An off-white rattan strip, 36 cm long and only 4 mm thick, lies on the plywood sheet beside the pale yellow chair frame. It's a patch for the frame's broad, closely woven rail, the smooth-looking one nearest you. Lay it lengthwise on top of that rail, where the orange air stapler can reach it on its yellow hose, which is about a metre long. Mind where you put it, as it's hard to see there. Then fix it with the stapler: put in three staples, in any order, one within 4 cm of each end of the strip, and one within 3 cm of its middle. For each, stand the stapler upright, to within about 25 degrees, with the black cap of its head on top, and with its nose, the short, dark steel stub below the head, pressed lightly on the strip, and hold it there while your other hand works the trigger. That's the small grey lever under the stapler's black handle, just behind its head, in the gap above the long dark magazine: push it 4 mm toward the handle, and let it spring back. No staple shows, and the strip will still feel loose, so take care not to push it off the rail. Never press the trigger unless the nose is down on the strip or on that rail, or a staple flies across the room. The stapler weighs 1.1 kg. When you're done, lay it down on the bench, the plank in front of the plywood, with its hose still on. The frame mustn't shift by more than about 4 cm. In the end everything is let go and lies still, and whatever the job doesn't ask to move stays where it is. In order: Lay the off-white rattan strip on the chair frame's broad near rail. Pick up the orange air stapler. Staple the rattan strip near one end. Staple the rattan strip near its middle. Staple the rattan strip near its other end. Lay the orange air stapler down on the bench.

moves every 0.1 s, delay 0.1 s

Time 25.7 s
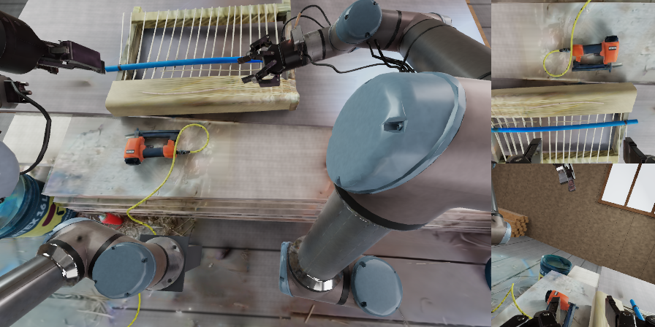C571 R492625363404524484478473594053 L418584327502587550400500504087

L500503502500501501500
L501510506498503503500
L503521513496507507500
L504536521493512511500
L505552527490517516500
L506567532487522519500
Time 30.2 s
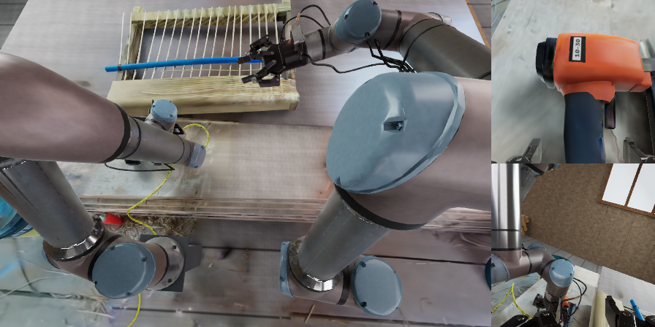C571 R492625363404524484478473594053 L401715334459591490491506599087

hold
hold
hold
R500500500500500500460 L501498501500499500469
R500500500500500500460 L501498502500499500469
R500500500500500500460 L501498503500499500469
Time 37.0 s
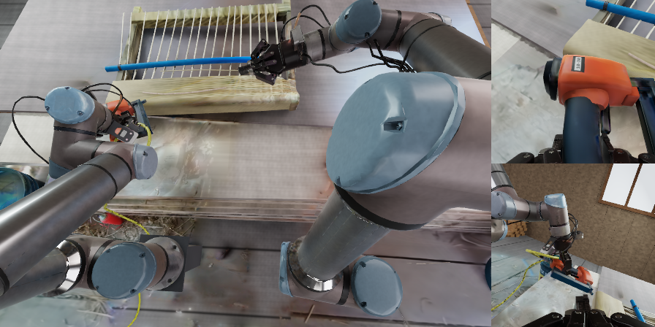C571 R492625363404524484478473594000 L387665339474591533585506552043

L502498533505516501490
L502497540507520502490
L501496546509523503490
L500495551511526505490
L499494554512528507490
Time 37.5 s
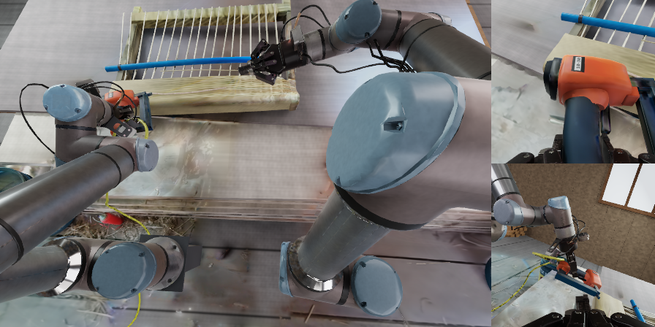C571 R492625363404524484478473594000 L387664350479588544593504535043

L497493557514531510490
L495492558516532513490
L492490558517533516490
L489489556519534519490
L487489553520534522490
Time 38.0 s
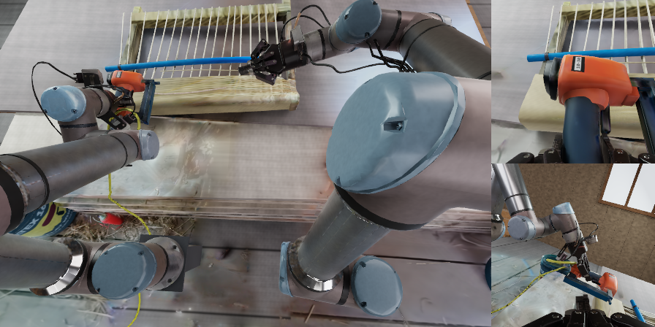C571 R492625363404524484478473594000 L386662365486579560599512508043

L485488549522534525490
L483488545523533528490
L482488539523531531490
L481488533524530533490
L481489526524527536490
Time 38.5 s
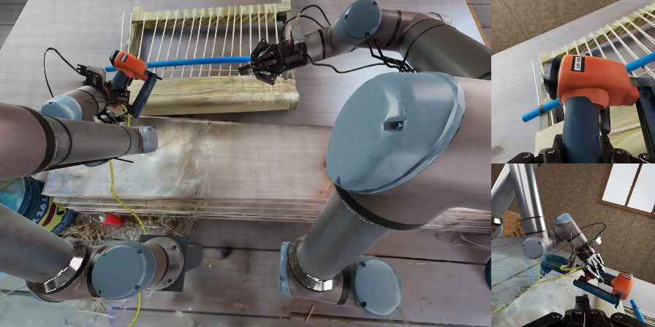C571 R492625363404524484478473594000 L381659380492560579590538479043

L481490519524525537490
L481492512523522538490
L482493506522520538490
L484495501521517538490
L486496497520515536490
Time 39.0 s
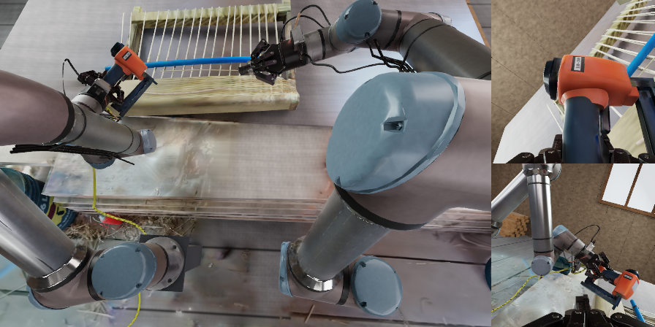C571 R492625363404524484478473594000 L375656386496537593562574473043

L488497493519513534490
L489498491517510532490
L491499490515508528490
L493500489513506525490
L495500490510505520490
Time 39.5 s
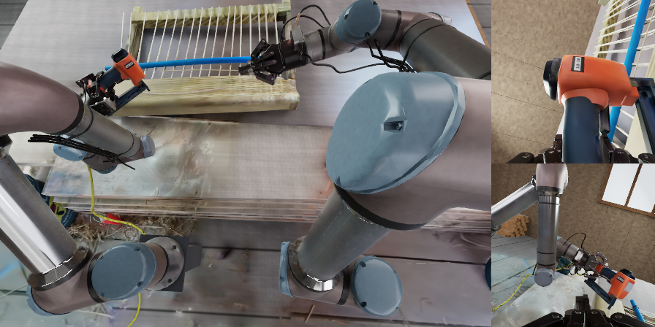C571 R492625363404524484478473594000 L371656384499517599526595484043

L497500492507503514490
L498500495505502509490
L499500497503501505490
L500500498501501503490
hold
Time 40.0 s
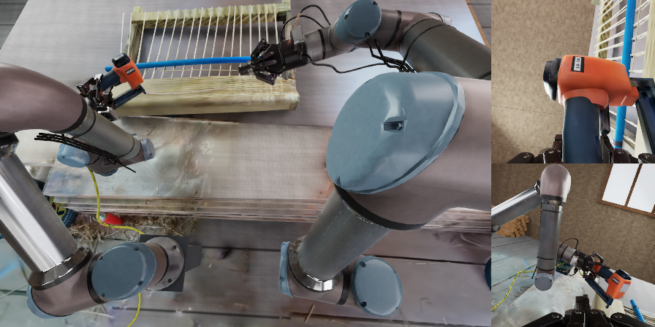C571 R492625363404524484478473594000 L371656382500511599515598489043

hold
hold
hold
hold
hold
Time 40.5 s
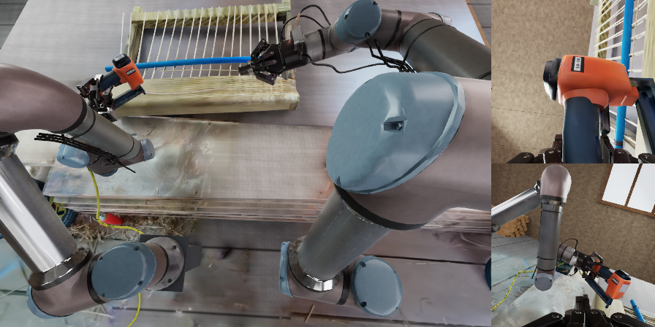C571 R492625363404524484478473594000 L371656382500511599514598489043

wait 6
R498500501499501500500
R490497504496502502500
R478494508490504504500
R463490513483506507500
R448487519476508509500
R434485524469510511500
R422485528462512512500
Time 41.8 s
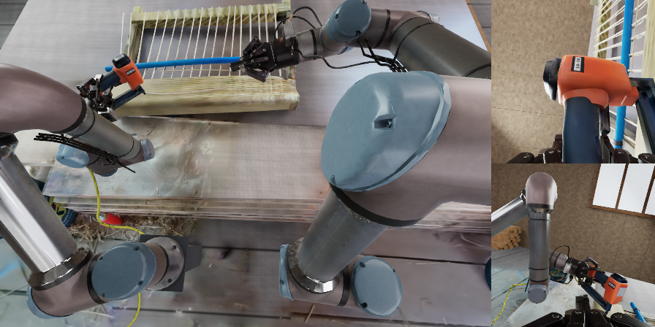C571 R485622365402517486483484597000 L371656382500511599514598489043

R411488532455514513500
R402493535450515514500
R395500536445516514500
R390509536441517513500
R388520534438518511500
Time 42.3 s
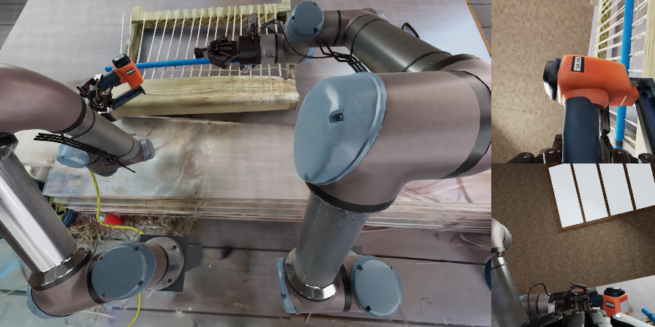C571 R458619375400500497497529596000 L371656382500511599514598489043

R387532531436518510500
R388545525436519508500
R391556519437519506500
R396566511439520505500
R403573503442520503500
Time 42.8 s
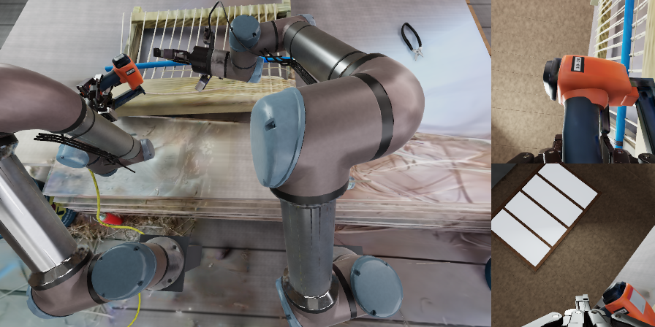C571 R424628383402495519507582557000 L371655382500511599514598489043

R412577495447520501500
R422578488452520500500
R432576483457519499500
R443571480463518498500
R454562479469516498500
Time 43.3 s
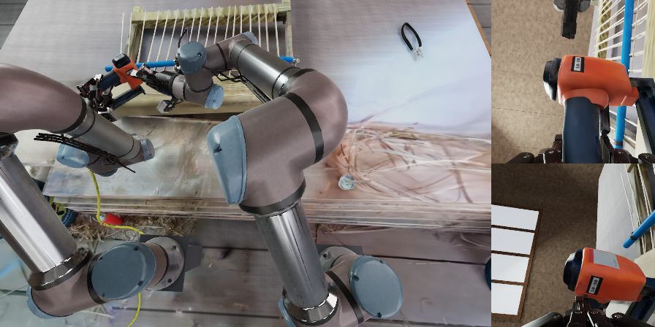C571 R396652381409511539512599500000 L371656382500511599514598489043

R465551481476513498500
R476538485483509498500
R485525490490506499500
R492515494494503499500
R496509497497502500500
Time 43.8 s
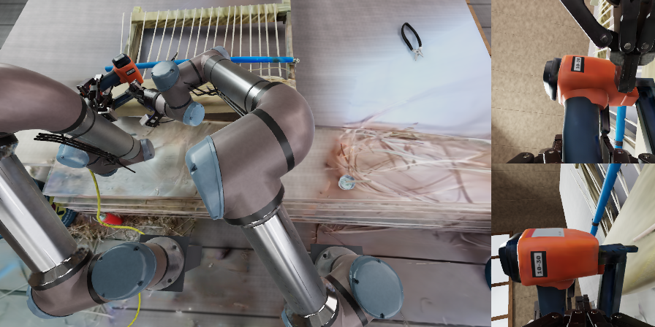C571 R388664377414522546513597479000 L371656382500511599514598489043

R498505498
R499503499
R499502500
R499502500
R500502500
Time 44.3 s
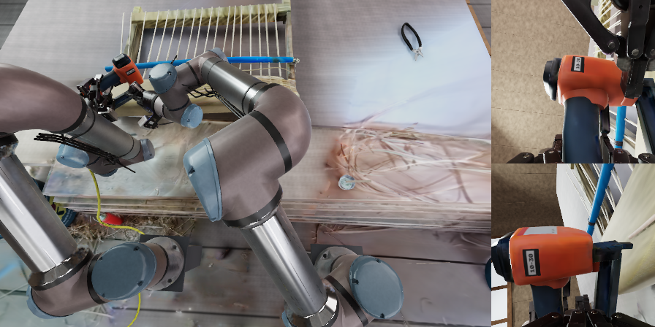C571 R387665376414522546513597477000 L371656382500511599514598489043

hold
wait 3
R496501504 L499501503
R493503509 L499502506
R489505513 L498503509
R487506515 L498503511
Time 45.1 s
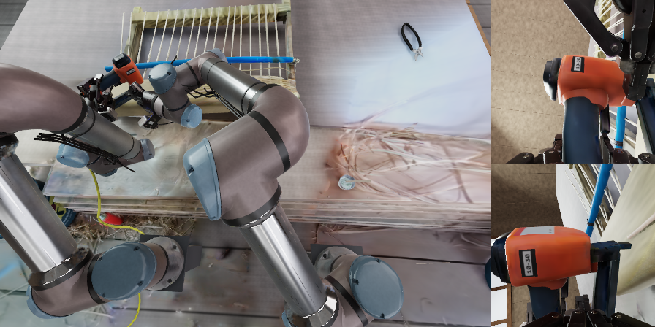C571 R386666378414522546513597477000 L370656383500511599514598489043

R487506516 L497504511
R487506516 L497504511
R488506516 L497503510
R488506514 L498503509
R489505513 L498503509
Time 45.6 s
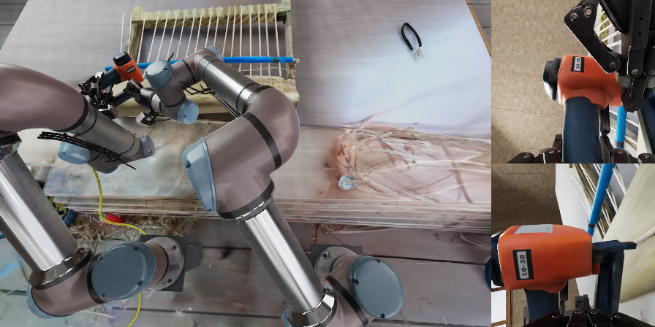C571 R383667382414522546513597477000 L370657386500511599514598489043

R491504511 L498502507
R491504509 L499502505
R491503507 L499501503
R491503506 L500501502
R491503505
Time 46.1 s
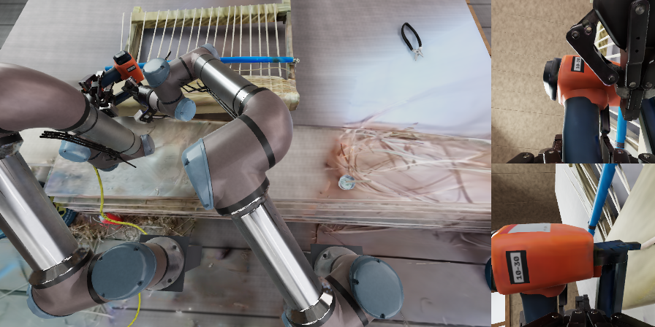C571 R379669385414522546513597477000 L369657388500511599514598489043

R492502504
R492502504
R494502503
R494501503
R495501503
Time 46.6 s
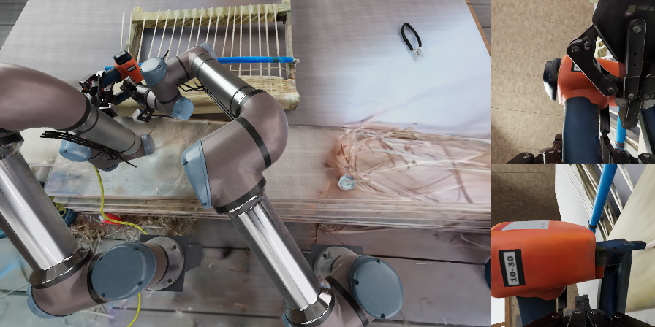C571 R377670387414522546513597477000 L369658388500511599514598489043

R495501502
R495501502
R495501502
R496501502
R496501502
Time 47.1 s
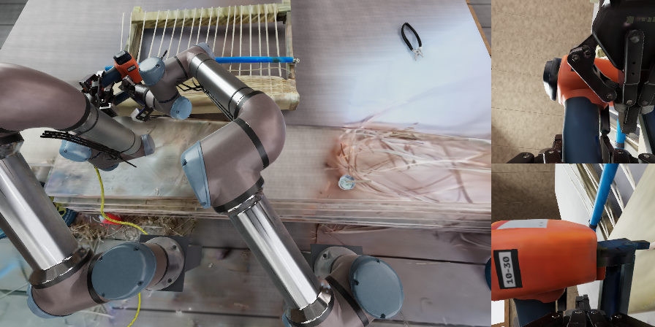C571 R376670387414522546513597477000 L369658388500511599514598489043

R496501502
R496501502
R496501502
R496501502
R496501501
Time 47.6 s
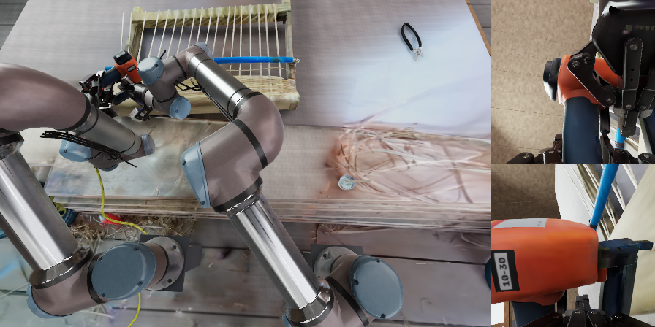C571 R375670388414522546513597477000 L369658388500511599514598489043

R496501501
R496501501
R497501501
R498500501
hold
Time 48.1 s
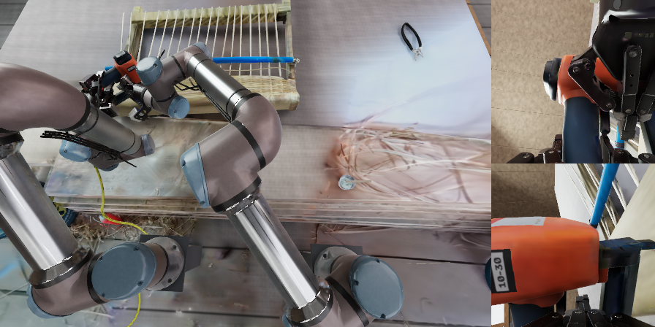C571 R374670388414522546513597477000 L369658388500511599514598489043

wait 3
R500501499 L499500500
R500502499 L499501500
R500502499 L499502500
R501503499 L499503500
R501504500 L500503500
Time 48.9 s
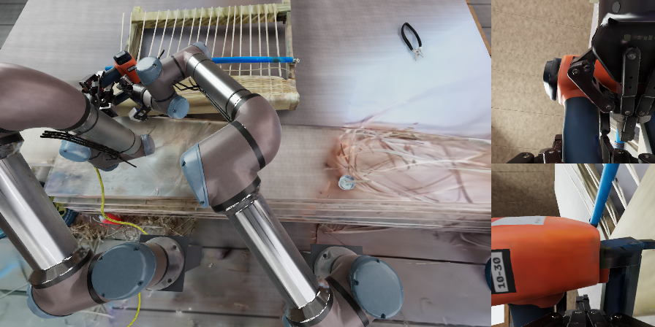C571 R373671388414522546513597477000 L369658388500511599514598489043

R501504500 L500504500
R501503500 L500503500
R501504500 L500503500
R501504500 L500503500
R501505500 L500503500
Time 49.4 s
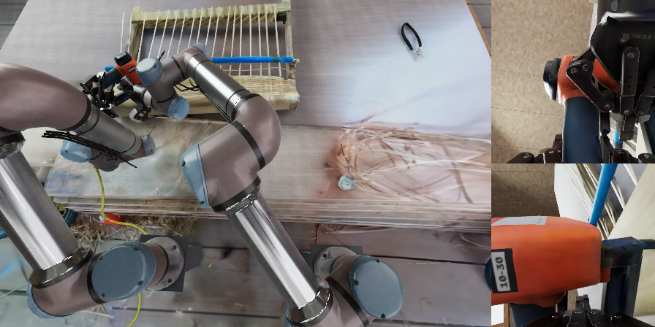C571 R374671388414522546513597477000 L369659388500511599514598489043

R501504500 L500503500
R501504500 L500503500
R500504500 L500503500
R500503500 L500503500
R500504500 L500503500
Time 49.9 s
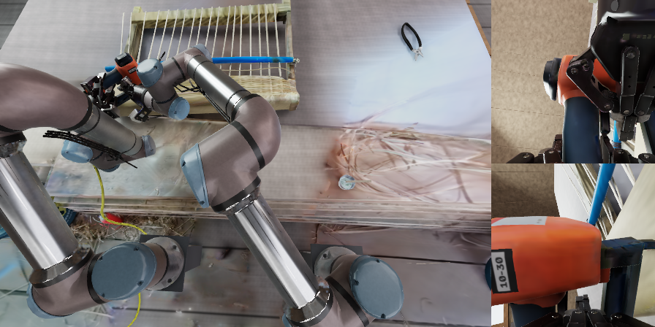C571 R374672388414522546513596477000 L369660388500511599514598489043

R500503500 L500503500
R500502500 L500503500
R500502500 L500503501
R500503500 L500503501
R501503500 L500503501
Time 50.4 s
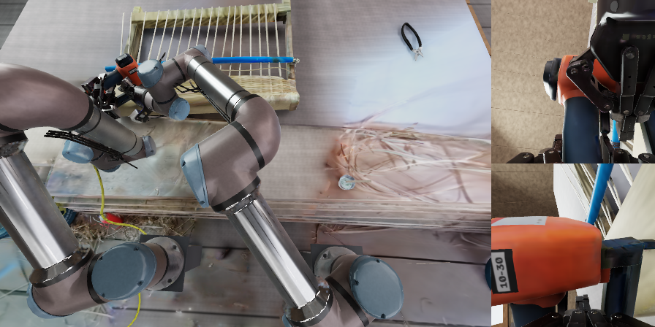C571 R373673388414522546513597477000 L369661388500511599514598489043

R501503500 L500503500
R501503500 L500504500
R501503500 L500504500
R501503500 L500504500
R500503500 L500505500
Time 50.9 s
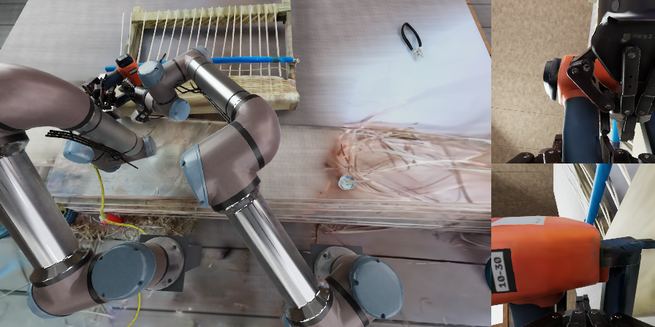C571 R374674388414522546513597477000 L369661388500511599513599489043

R500502500 L500505500
R500502501 L500506500
R500502501 L500506500
R500500500 L500500500500500500490
R500500500
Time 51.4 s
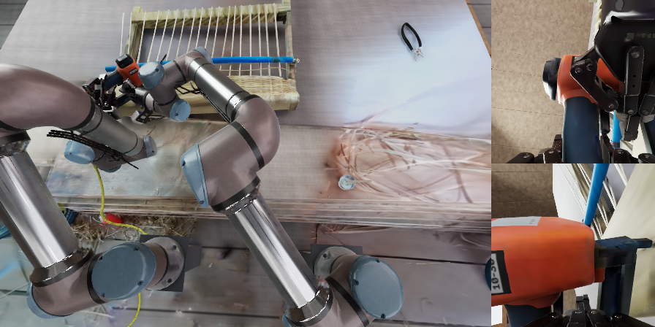C571 R374675388414522546513596477000 L369661388500510600513599490043

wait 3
R500498500
R500497500 L500501500
R500496500
R500495501
R500494501
R500494501
R500494501
R500496501
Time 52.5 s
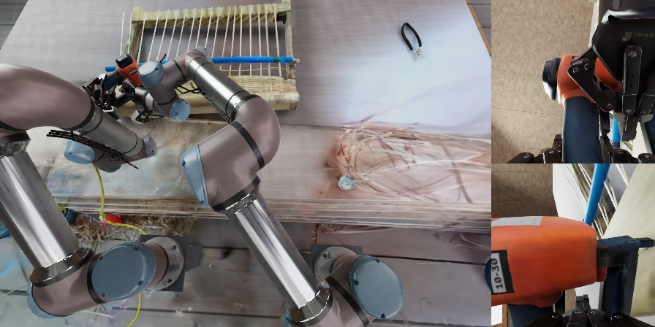C571 R374674388414523546513596477000 L369661388500510599513599490043

R500497501
R500498501
R500498501
hold
hold
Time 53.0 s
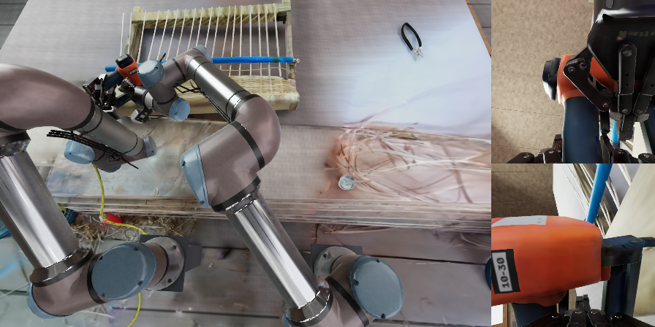C571 R374673388414522546513596477000 L369661388500510599513599490043

R500499501
R500498501
R500498501
R500497501
R500497501
R500497501
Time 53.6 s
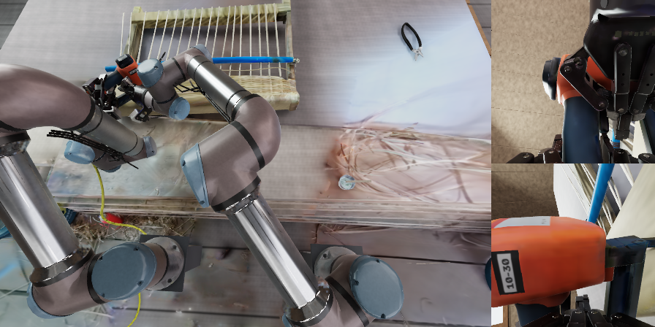C571 R374673388414522546513596477000 L369661388500510600513599490043

R500497500
R500497500
R500497500
R500496500
R500497500
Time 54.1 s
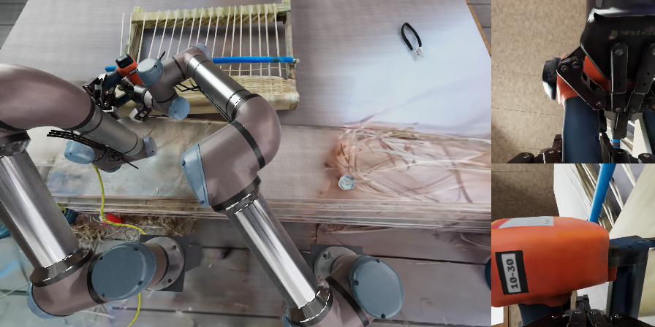C571 R374672388414522546513596477000 L369661388500510600513599490043

R500496501
R500496501
R500495501
R500500500
hold
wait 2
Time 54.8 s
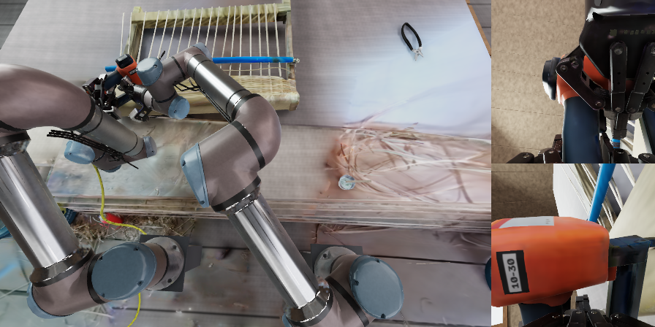C571 R374672388414523546513596477000 L369661388500510600513599490043

hold
hold
hold
R501505498
R502511497
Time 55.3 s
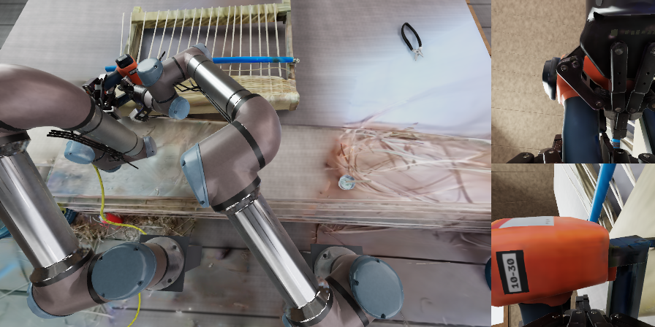C571 R374672388414522546513596477000 L369661388500510600513599490043

R503515495
R502514496
R502511497
R501508498
R501505498
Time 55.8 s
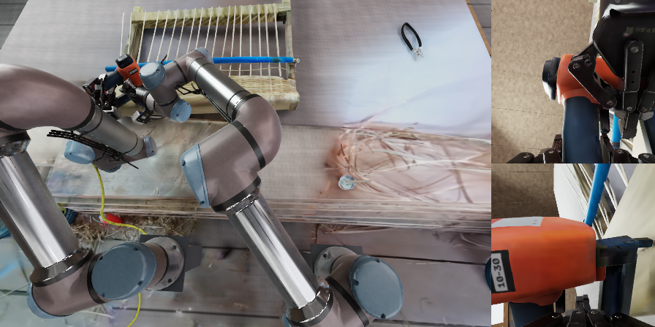C571 R374674388414522546512597477000 L369661388500510599513599490043

R500501498 L500497500
R500498499 L500494500
R503492499 L503489500
R505488499 L506484500
R511488499 L512484499
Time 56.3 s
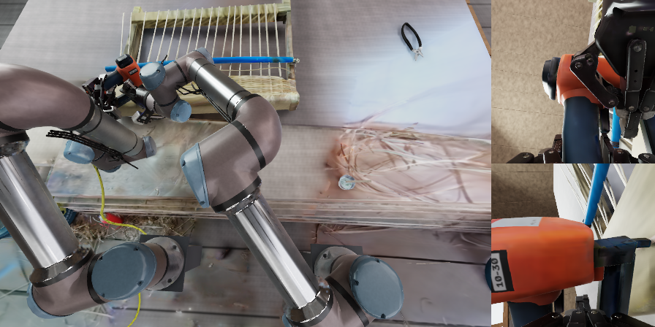C571 R375674387414522546512597477000 L369661388500511599514598489043

R516491499 L518485500
R520495499 L521487499
R522497499 L523490499
R524498499 L524490499
R524498499 L525491499
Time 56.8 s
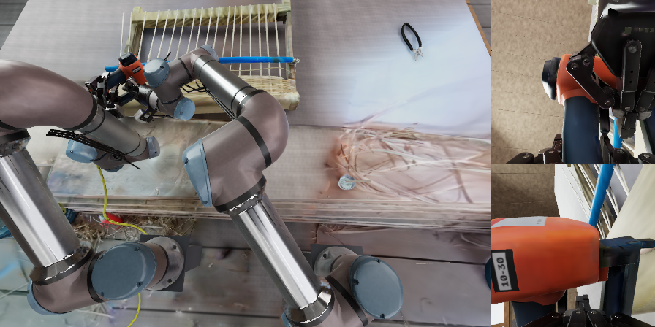C571 R380671387414522546513597477000 L375659387500512599514598488043

R521499499 L522491499
R521499499 L522492499
R521500498 L522492499
R523500498 L523492499
R524500498 L524492499
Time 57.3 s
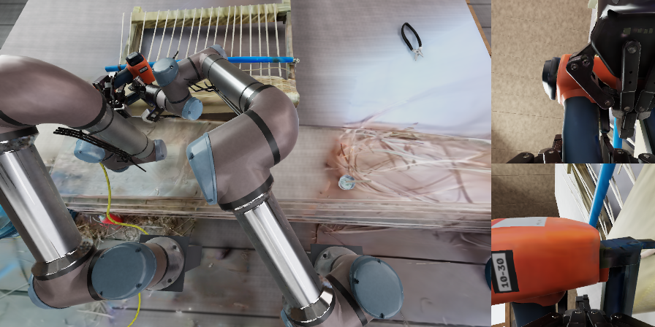C571 R386671387414522546513597477000 L381658387500512599513598488043

R524500498 L525492498
R524500499 L525493498
R524500499 L525493498
R522500499 L523493499
R523500498 L523493499
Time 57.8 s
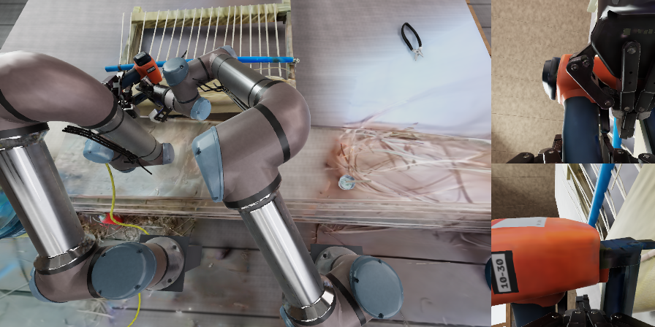C571 R394670387414522546513597477000 L389658386500512599513598488043

R523500498 L524492499
R523500498 L524492499
R522500499 L523492499
R521500499 L522493499501500499490
R520500499 L521493499
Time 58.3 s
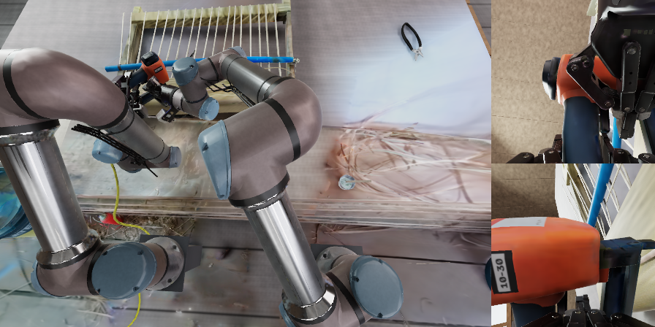C571 R400670387414522546513597477000 L396657386500512599513598488043

R518500499 L519493499
R517500499 L517493499
R515500499 L516493499
R513500499 L514493499
R512500499 L512493499
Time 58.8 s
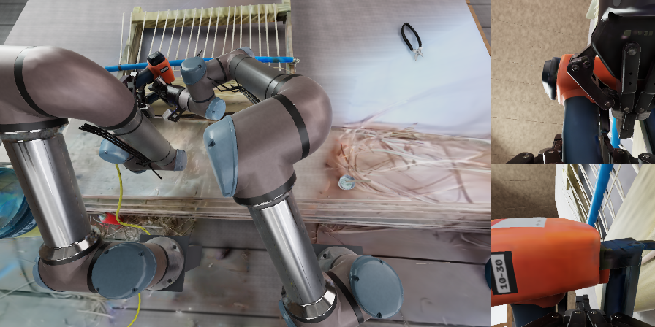C571 R405670386414522546513597477000 L401657386500512599514598488043

R510501499 L511493499
R510501499 L510493500
R509501499 L509494500
R508501499 L509494500
R507501499 L508494500
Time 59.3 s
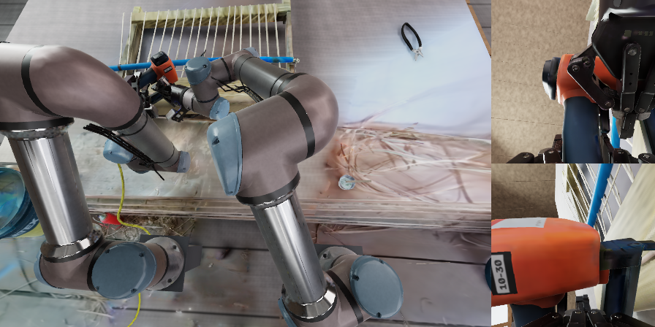C571 R408670386414522546513597477000 L404657386500512599514598488043

R506501500 L507494500
R506501500 L507494500
R505501500 L506494500
R505500500 L506494500
R505500499 L505494500
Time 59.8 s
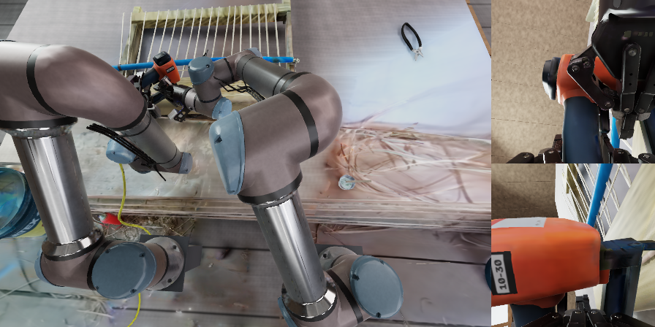C571 R410670386414522546513597477000 L405657386500512599514598488043

R504500499 L505493500
R504501499 L505493500
R504501500 L505493500
R504501500 L505494500
R504501500 L505494500
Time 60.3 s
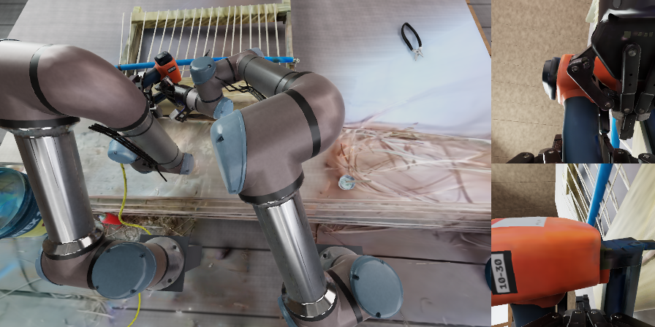C571 R411669386414522546513597477000 L407657386500512599514598488043

R504501500 L505494500
R504501499 L505494500
R504501499 L504494500
R503501499 L503494500
R502501500 L502494500
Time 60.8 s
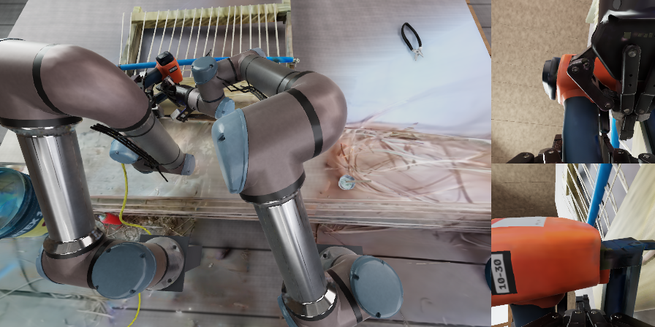C571 R413669386414522546513597477000 L408657386500512599514598488043

L501494500
L501494500
L501496500
L500497500
hold
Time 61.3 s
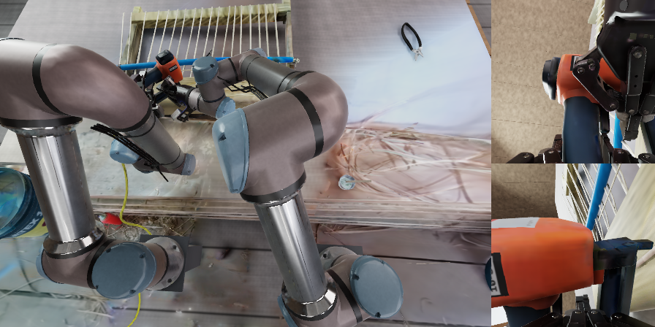C571 R413669386414522546513597477000 L408655385500511599514598489043

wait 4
R500501499 L500502499
L500503499
R500501498 L500504499
R500501498 L500505498
R500502498 L500505498
R500501498 L500505498
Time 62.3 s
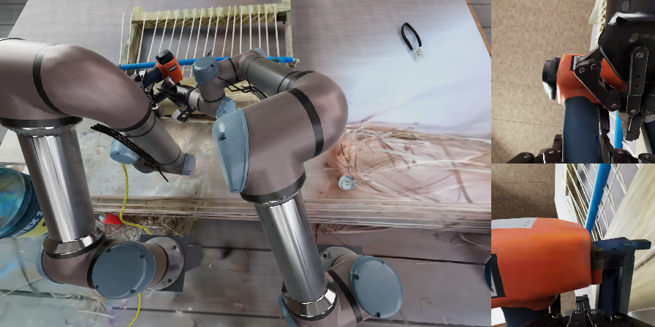C571 R413670386414522546513597477000 L408656385500511599514598489043

L500505498
L500505498
L500505499
L500505499
L500504499
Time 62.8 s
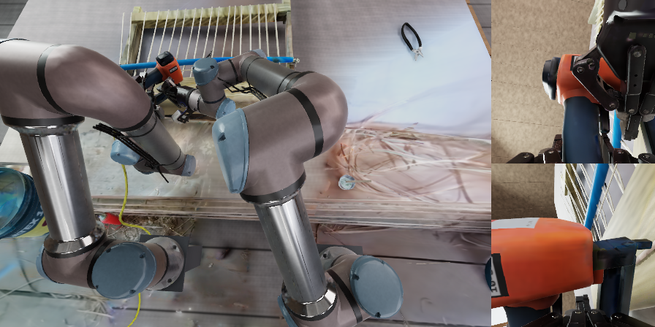C571 R413670386414522546513596477000 L408657385500511599514598489043

R500500501 L500504500
R500501501 L501504500
R500502501 L501505500
R500503501 L501505500
R500504500 L500504500
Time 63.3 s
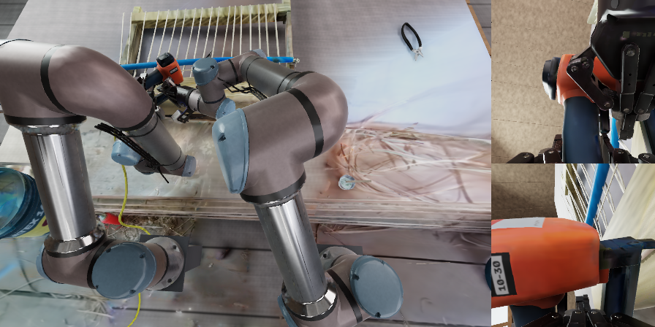C571 R413670386414522546513597477000 L408658385500511599514598489043

R500504500 L501504500
R500505500 L501504500
R500506500 L501504500
R500506500 L501505500
R501507500 L501505500
